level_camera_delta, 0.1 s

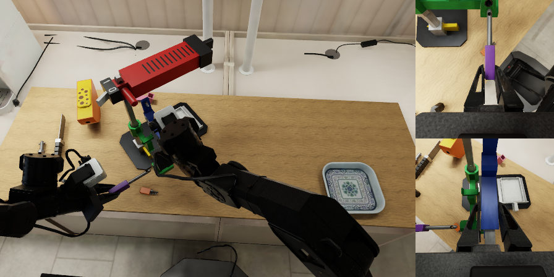R -101 565 352, -48 52 70, 83 0 56, 24. L -223 625 241, 55 72 43, 59 3 -81, 14. Camera 774, 0 85 53, 100 0 0

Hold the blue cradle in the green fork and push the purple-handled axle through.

R490497492501499501490 L500500500500500500486
